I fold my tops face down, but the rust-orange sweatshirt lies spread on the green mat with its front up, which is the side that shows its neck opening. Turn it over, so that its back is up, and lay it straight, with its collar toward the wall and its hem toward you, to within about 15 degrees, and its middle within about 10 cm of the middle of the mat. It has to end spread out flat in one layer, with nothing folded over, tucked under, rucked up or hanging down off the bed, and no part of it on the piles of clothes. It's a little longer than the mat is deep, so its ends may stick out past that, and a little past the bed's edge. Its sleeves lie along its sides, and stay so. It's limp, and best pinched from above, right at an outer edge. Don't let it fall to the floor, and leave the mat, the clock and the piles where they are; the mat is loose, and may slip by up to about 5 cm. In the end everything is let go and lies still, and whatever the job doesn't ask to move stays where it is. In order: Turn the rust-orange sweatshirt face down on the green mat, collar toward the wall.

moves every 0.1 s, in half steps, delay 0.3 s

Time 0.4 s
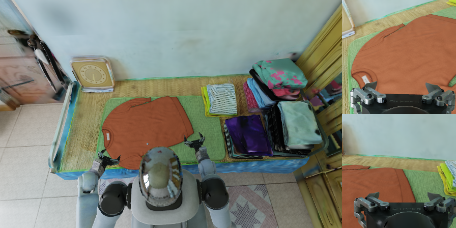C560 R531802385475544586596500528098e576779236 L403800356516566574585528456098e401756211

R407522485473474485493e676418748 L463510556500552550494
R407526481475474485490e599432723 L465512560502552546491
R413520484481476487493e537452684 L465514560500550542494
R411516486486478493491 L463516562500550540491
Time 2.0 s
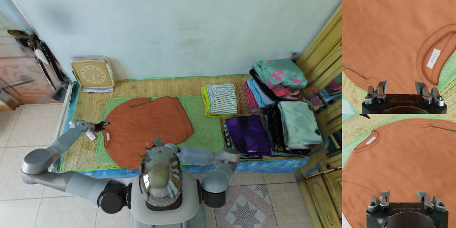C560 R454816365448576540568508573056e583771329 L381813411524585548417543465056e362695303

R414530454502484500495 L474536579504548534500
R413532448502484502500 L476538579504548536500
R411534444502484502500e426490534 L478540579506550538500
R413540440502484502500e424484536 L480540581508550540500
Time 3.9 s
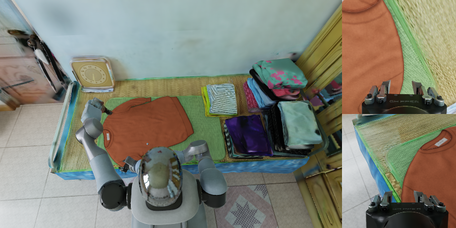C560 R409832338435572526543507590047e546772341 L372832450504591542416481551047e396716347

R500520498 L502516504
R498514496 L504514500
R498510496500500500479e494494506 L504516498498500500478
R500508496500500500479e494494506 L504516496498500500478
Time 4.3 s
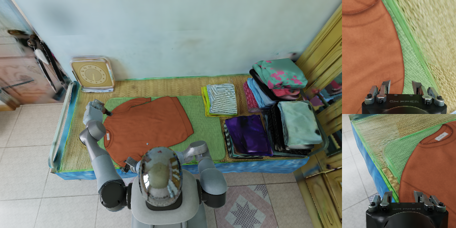C560 R409838339436572526543507590047e546772340 L372837450504591542416481550047e398722347

R504508494500498498460 L502514496500500500460
R504508492498498498469 L498514492500500500469
R504508492498498498482 L498514490498500500483
R502506492498498498491 L500510492498500500491
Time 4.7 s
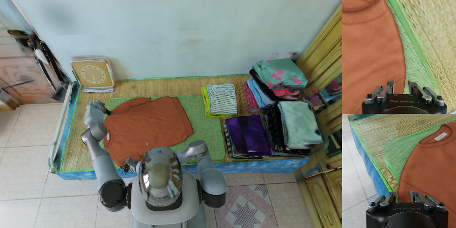C560 R409839340435571527544506590018e545772341 L373838451505591542416481551018e398723348

R502504494500500498491 L500510492498500500491
R502504494500500500491 L500508492498500500491
R502504494 L500506494
R502504496 L500506494
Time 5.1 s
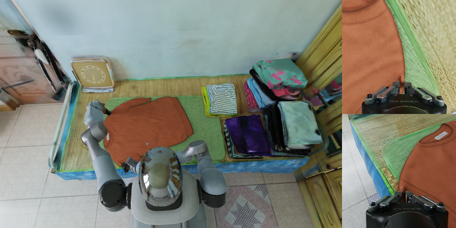C560 R409839340436572527544506590010e545772341 L372839451505591542416481551010e398724348

R502502496 L500506496
L500504496
L500504496
L500504496
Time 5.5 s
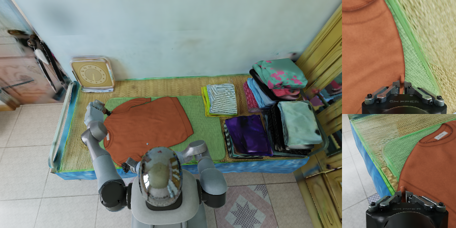C560 R409839339435572527544506590010e545772341 L372839450505591542416481551010e398724348

L500504496
L500504496
L500502496
L500502496
L500502496
L500502498
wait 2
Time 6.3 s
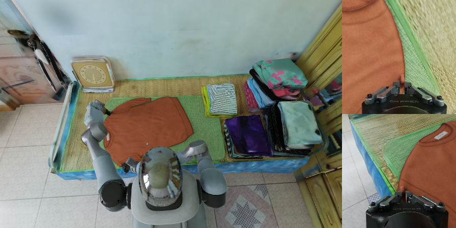C560 R409840339435572526544506590010e547771341 L372839450505591542416481551010e398723348

R518488497502492502491 L493492484494492500491
R536476492504486506491 L485482473490486500491
R554470493508482508491 L478474461488480501491
R558464499510480509491 L476466459490478498491
R556462505510480509491 L480460465492478498491
R559462509512480509491 L484462465494478498491
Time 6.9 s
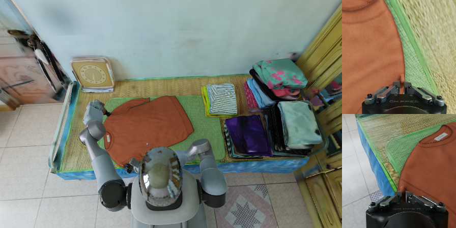C560 R416838336432570522535505593010e554768343 L370838444501594535412485544010e396718347

R563464511514480507491e580454508 L490462462494478496491
R563466511512482507491e578454502 L492464460494476494491
R561466513512482507491 L494466460496476494491
R563468515514482505491 L500468458498478494491
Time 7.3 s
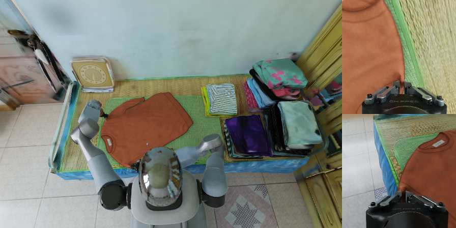C560 R430833335425565515520500598010e570758347 L367833433497596527405489530010e391707344

R563468515514482505491 L502466456498478494491e481444475
R535476516508490506491 L503474478500486496491e500458490
R535474518508490506491e545472486 L503472476500486498491
R549468520512486505491e561462477 L504470462498480496491
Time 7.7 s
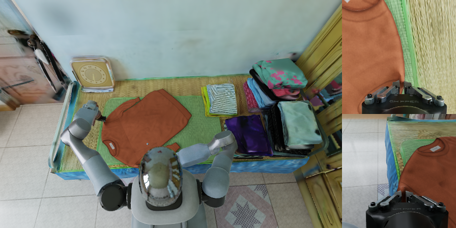C560 R444829335422562508506494600010e585749346 L366829422497597522401494513010e386699339

R563464521514484505491 L510466455498478492491
R535472520510490506491 L505474476500486496491e499462486
R537474520510492506491 L509472476500486496491e505458488
R549466522512488507491 L510466461498482496491
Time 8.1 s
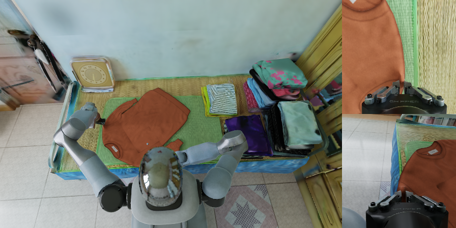C560 R455826335420560503496489599010e596741343 L368826413497598518400497501010e383691335

R561464523512486507491 L516462453498478494491
R535474520510492506491e537476472 L509472474500486496491
R535472522510494506491e538480466 L513470475500486494491e507460486
R547462524510490509491 L518464463498478492491e509450480
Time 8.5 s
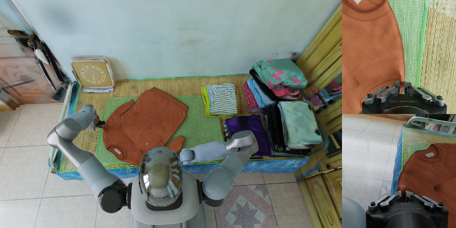C560 R466822336418557499487484598010e605733337 L370822404499599515401500488010e382683330

R555458527512490509491 L520458459498478494491
R563452529514492509491 L530448450498474490491
R573444528515492511491 L535442442497468484491
R571438529515494513491 L537434446497468482491
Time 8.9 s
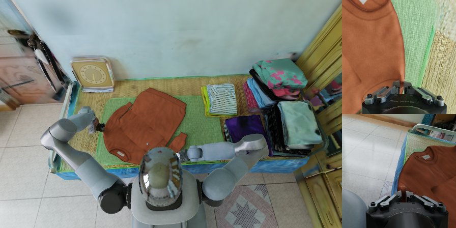C560 R476817338416554496482478596010e615727328 L374817395502599512403505475010e381676324

R565436529513496513491 L538432450497470482491e503442446
R559434527511498513491 L538428460497470480491e508444450
R555432527509500514491e532480420 L532428462495470480491
R553430525507502512491e528484421 L530426468495470480491
